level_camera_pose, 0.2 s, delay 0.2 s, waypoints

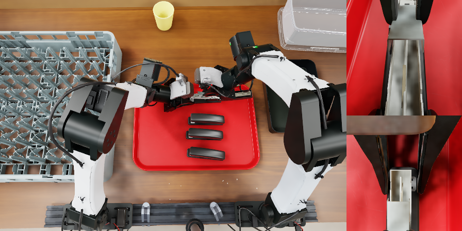R 108 718 309, -56 82 -4, -4 3 100, 11. L 59 769 309, 87 49 3, 4 0 -100, 29. Camera 785, 0 95 31, 100 0 0
R527680327444582496496503600011 L515692327587549503504500400029

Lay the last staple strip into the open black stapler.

R527682327443582496496502600005 L515693326588548502503499400000
